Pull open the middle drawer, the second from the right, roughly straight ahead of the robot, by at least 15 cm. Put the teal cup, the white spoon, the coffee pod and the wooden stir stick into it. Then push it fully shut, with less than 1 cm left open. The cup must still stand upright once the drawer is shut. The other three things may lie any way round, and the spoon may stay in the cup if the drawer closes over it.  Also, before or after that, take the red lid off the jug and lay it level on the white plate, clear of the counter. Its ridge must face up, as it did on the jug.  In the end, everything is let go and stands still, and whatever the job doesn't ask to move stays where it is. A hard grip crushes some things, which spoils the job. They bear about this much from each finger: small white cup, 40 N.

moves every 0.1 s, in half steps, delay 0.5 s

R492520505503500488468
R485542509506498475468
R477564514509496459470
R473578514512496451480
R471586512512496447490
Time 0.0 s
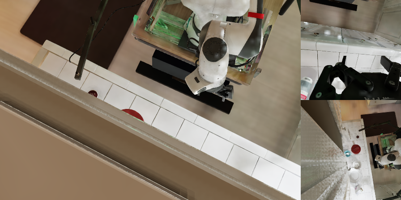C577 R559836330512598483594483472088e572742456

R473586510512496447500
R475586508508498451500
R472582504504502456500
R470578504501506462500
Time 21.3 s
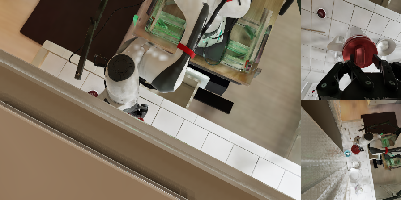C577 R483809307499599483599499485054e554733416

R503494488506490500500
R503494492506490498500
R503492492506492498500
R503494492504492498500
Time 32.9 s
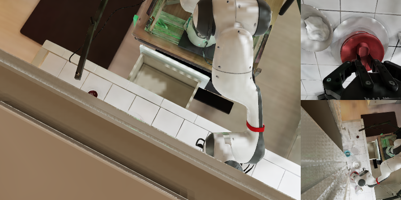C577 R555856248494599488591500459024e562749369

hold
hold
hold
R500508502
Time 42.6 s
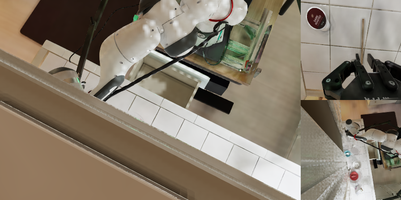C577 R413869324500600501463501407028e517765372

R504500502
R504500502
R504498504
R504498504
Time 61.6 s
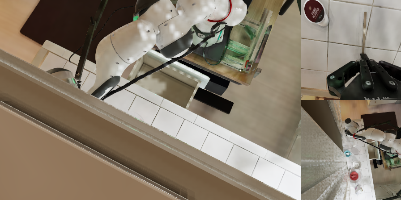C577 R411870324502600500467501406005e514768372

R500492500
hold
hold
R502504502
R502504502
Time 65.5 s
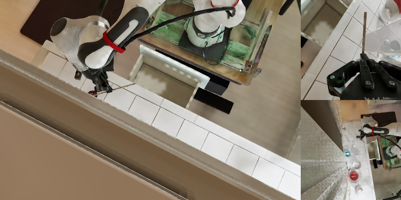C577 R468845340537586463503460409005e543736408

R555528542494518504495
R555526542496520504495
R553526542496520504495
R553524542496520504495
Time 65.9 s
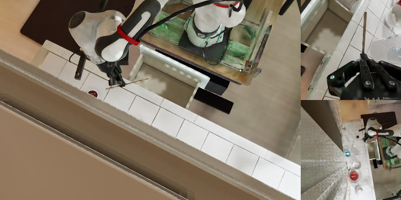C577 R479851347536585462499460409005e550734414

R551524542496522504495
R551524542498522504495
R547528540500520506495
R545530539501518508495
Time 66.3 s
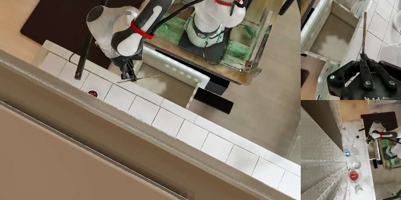C577 R489858354533586461494460408005e557733421

R537540533507512511495
R529548532511506515495
R510556521518496523495
R493564513524486528495
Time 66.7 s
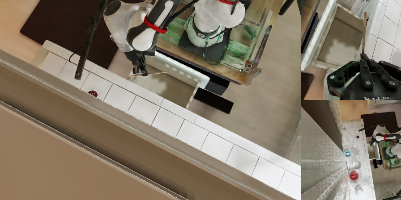C577 R500866362530586460488462408005e564733427

R476564500528476530495
R465566491532470530495
R459574483532468528495
R454582480534470525495
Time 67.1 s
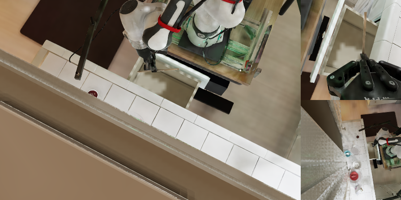C577 R509875368525590464488466407005e568733430

R456594477530474522495
R456602473526476518495
R460608471519482513495
R464614473515488509495
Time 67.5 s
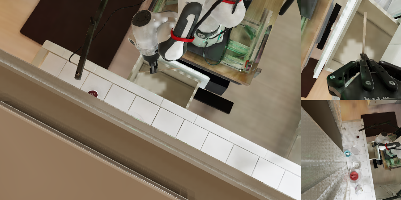C577 R509884371514597479504478403005e564733423

R468618474510494503495
R470616476506498502495
R472594478
R471586482
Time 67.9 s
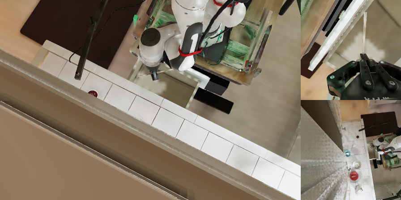C577 R507895371503600494521494403005e552734408

R472578482
R472570482
R474564482
R475550484
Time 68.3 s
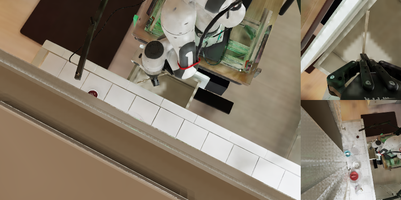C577 R506908370499600500527500404004e537741392

R475544484
R477540484
R476538482
R477538484
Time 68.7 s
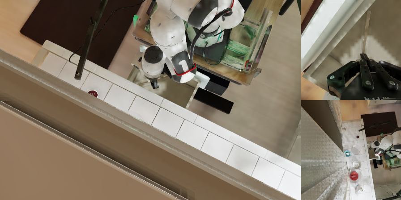C577 R505918370499600501526501403004e526749385

R477538484
R477538484
R479534486
R479530486
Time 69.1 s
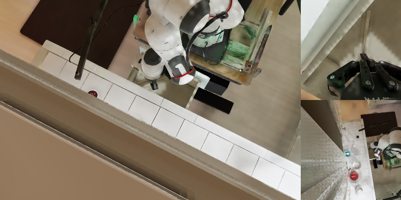C577 R505921370499600501526501403004e522753383

R479526486
R479522486
R479520486
R481518487
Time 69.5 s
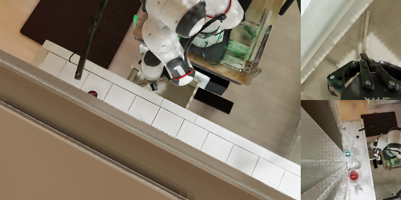C577 R505924369499600501526501403004e519756381

R487514491
R496508494
R502502498
R504498500
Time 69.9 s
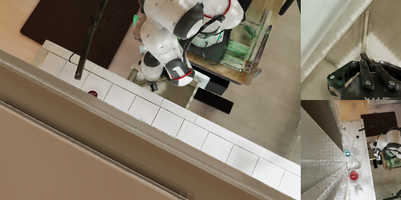C577 R504925369499600500526501403004e518757381

R506496500
R506496502
R504496502
R504496502
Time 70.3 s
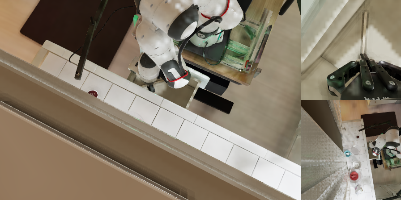C577 R502928367499600499525499403004e515760381

R504496502
R504496502
R504496502
R504496502
R504496502502500498517
R502496502502500498517
R502496502502500500517
R494496500500502502508
R492496503
R492496503
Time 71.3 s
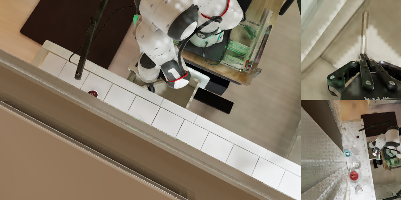C577 R502928367500600499526499403005e515760381

R492496503
R494498502
hold
hold
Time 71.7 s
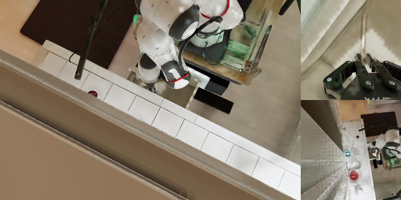C577 R503928367501600500526500403022e516759381

hold
R500476500
R500452500
R502424500
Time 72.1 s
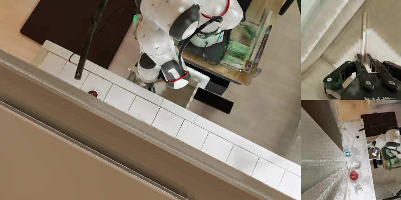C577 R502927367501600500525500403022e516759381

R506404500
R508390501
R510386503
R511386513498498494540
R514388521493500491540
R513396535489500485540
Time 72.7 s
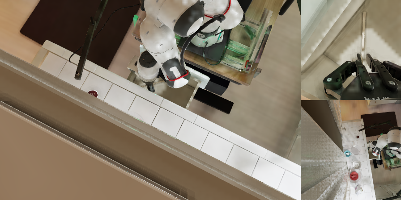C577 R501921367500600500525500403022e523753384

R508402548486500481539
R501410562484496475530
R496416573482494473521
R482416572482494475513
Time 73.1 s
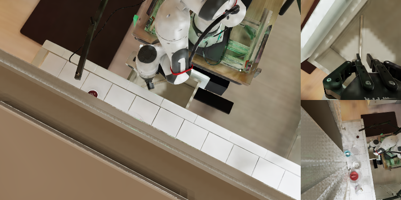C577 R501906368501600500525500403033e538741393

R471416564484496479500
R455416534495496492500
R440418507504496502500
R432426479513498511500
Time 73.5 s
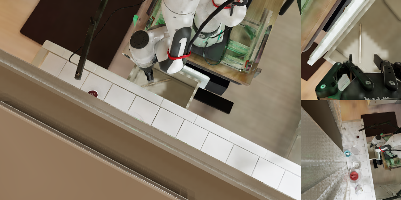C577 R502895373512599494524492403064e549735408

R431434463521500516500
R430442455526502522500
R428446456528504522500
R426450456526504524500
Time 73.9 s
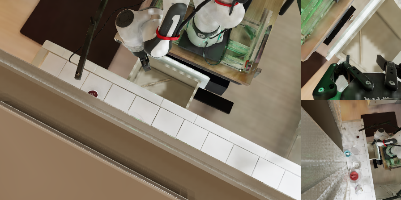C577 R500884381521597487524482404072e557733420

R422450456526506524500
R418456456524506524500
R416460454522508524500
R410472451516508525500
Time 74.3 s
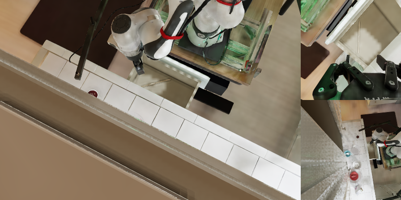C577 R492874374513599494526490404072e562733422

R406480449514508525500
R401490446508508527500
R397498442504508530500
R395508438496508530500
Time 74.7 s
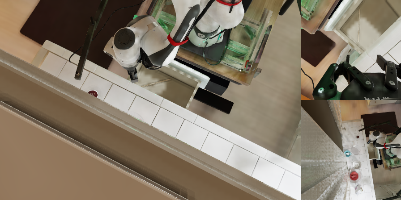C577 R482865364499600503525504403072e563732419

R399514438492508531500
R418518454494508523500
R427522460493506519500
R431522461491506517500
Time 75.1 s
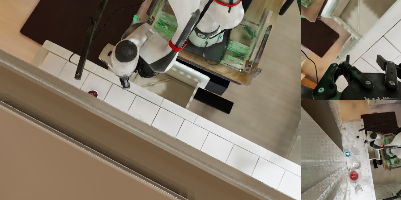C577 R474860357487599507521510403072e560733416

R433520463489504517500
R439522467491504515500
R452522474495502510500
R458522477495502508500
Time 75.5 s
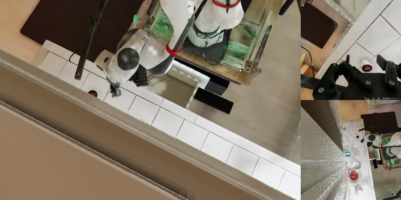C577 R463860350474596504516509402072e555733411

R460520479495502508500
R460520479495500508500
R460520481495500508500
R462520481493500509500
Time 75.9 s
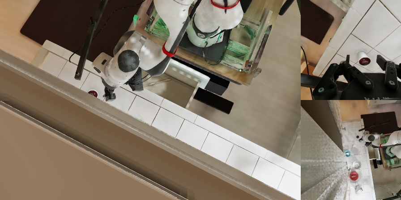C577 R457860346467594500513505401072e551734409

R462522481493500509500
R467522485494500506500
R471520488
R473518490
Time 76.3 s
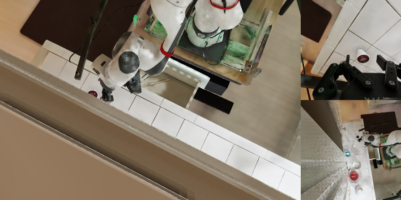C577 R454861344463593498512503401072e549734407

R475516492
R477516494
R479516494
R482516495
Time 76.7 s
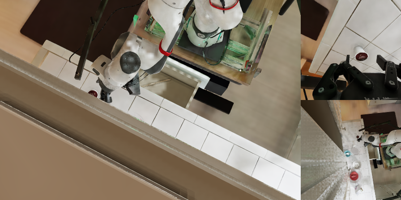C577 R452862342460592496512501401072e547735407

R488512495
R494506494
R500502496
R502498498
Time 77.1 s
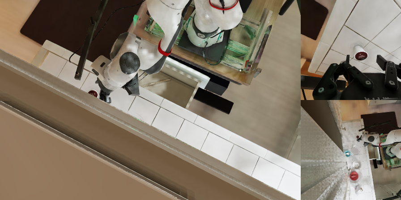C577 R451862342460591495512500401072e546735406

R504496500
R504496502
R502496504
R502496504
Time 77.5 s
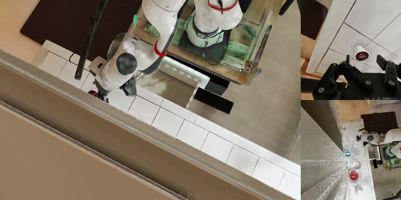C577 R449864341460591495512500401072e543736405

R502496504
R504496504
R504496502
R504496502
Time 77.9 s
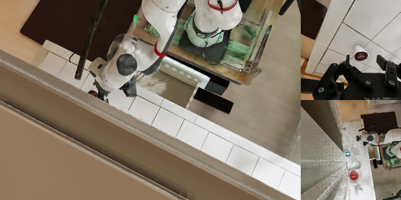C577 R449864341460591495512500401072e543736404

R496512502
R490528503
R484544501
R478558498
R471562494
R467562491
R471546490
R477532490
R483520489
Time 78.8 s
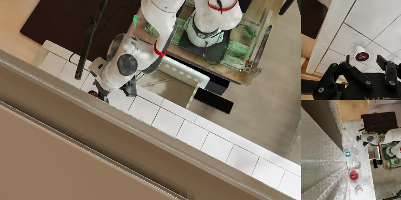C577 R448866342459591495512500401072e542737404

R487512491
R489510493500500500460
R492510495500500500460
R496510494500500500460
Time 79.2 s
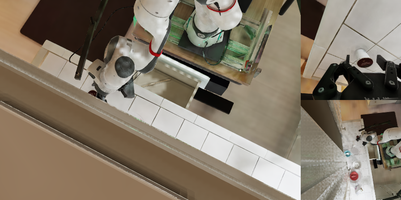C577 R446873342460591496512500401072e536739401

R500506496500500500461
R502504496500500500471
R502500500500500500479
R502502500500500498480
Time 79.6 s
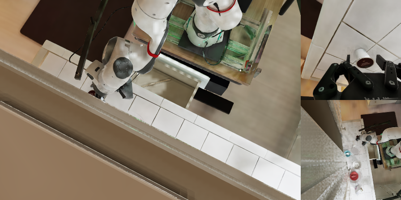C577 R444874341459591495512500401060e534740400

R502502502500500498480
hold
hold
hold
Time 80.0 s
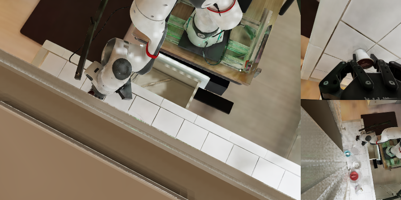C577 R444874341459591495512500401042e533740399

hold
R502486502
R502472502
R504452502
R502434504
R503428510
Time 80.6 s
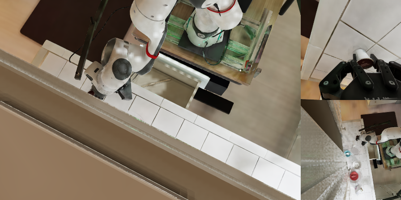C577 R444874341459591495511500401042e533740399

R505430516506500504490
R508448519506500502490
R512466519
R512478519
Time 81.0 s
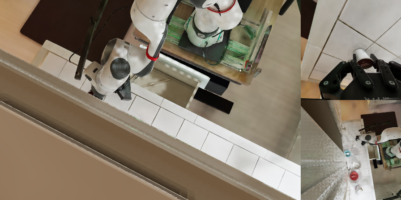C577 R444873339461592494511498401042e534740400

R512484519
R512486519
R512486519
R509486517
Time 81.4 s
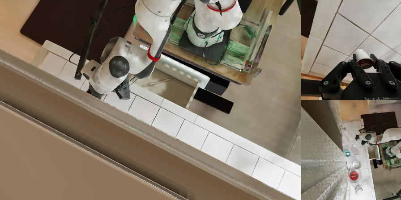C577 R443865338460591493512498401042e538738402

R509486511
R505492508
R502496502
hold
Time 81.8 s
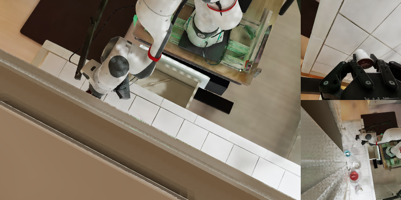C577 R443865339460592494512499401042e539738402

R498504498
R498504498
R498504498
R498504498
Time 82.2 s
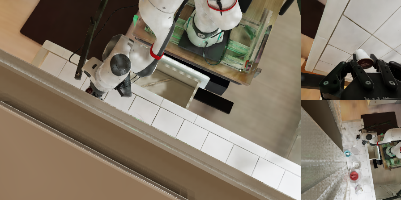C577 R444863341460592496512500401042e541737404

R498504496
R498504496
R498504496
R498504496
R511494513503500492490
R524484530509500481490
R542476551512500471490
R555462562514500469490
R564460567511500467490
R568462569509498467490
R572474569507498467490
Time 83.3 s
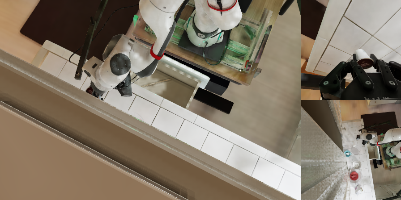C577 R445863342462593496511501401042e542736404

R574486572504498470490
R574500572500500472490
R576508570498500474490
R575518566494500478490
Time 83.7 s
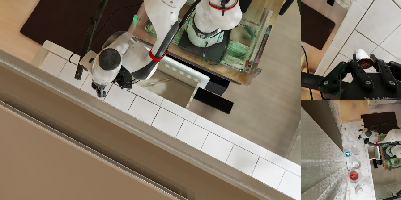C577 R453861350479598503511505401042e547735407

R575524560490500481490
R573532556487500485490
R570538553483500487490
R566544547481502491490
